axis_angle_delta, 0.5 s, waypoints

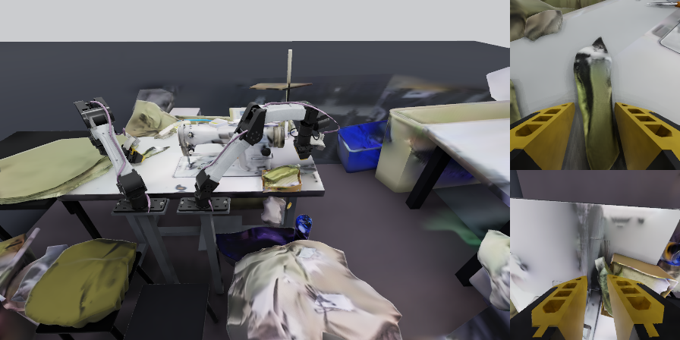R 217 -559 105, 17 -1 -98, -97 -17 -17, 26. L 368 266 12, 57 -57 -60, -69 -72 3, 52. Camera -680 -323 712, 79 -2 -61, -2 -100 0

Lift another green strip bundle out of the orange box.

right position: 0.9 0.0 -5.7; rotation: 0.77 0.43 0.46 6.1; gripper: 2.4
left position: -0.8 0.2 3.3; rotation: -1.00 0.02 0.01 1.7; gripper: 5.4
